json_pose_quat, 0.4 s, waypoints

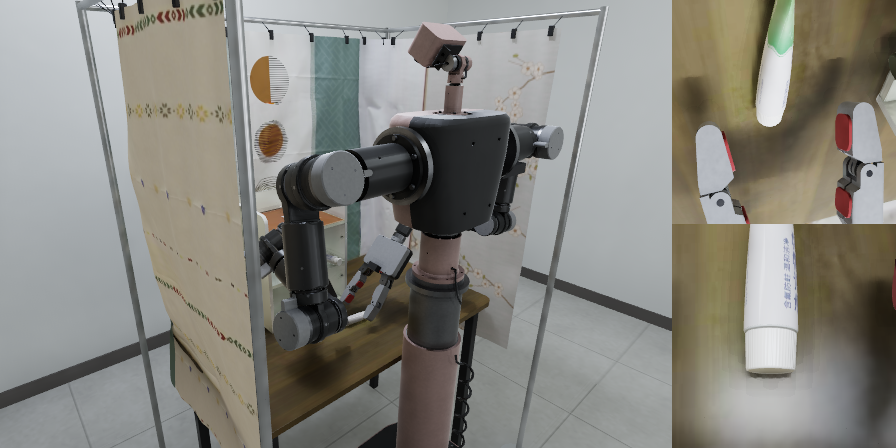R 311 0 48, 6 64 -77, 100 -8 1, 105. L 295 128 96, 24 -50 -83, 96 1 27, 106. Camera -596 848 805, 72 -60 -34, -64 -77 0
{"right": {"position": [0.311, 0.000, 0.048], "rotation": [0.229, -0.690, -0.638, -0.252], "gripper": 0.105}, "left": {"position": [0.295, 0.128, 0.096], "rotation": [0.278, 0.699, 0.653, -0.088], "gripper": 0.106}}

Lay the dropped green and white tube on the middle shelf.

{"right": {"position": [0.311, 0.000, 0.047], "rotation": [0.230, -0.691, -0.638, -0.251], "gripper": 0.106}, "left": {"position": [0.295, 0.131, 0.097], "rotation": [0.273, 0.700, 0.653, -0.091]}}
